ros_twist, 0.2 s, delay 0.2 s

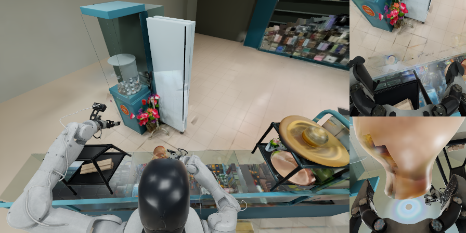R 480 38 130, 40 89 -23, -89 44 15, 119. L 563 355 432, 80 -19 -57, -24 -97 -1, 120. Camera -67 -43 1105, 70 -1 -71, -2 -100 0

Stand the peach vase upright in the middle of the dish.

right_twist: {linear: {x: 0.017, y: 0.030, z: -0.012}, angular: {x: 0.00, y: 0.00, z: 0.00}}
right_gripper: {position: 0.120}
left_twist: {linear: {x: 0.000, y: 0.000, z: 0.000}, angular: {x: 0.00, y: 0.00, z: 0.00}}
left_gripper: {position: 0.120}
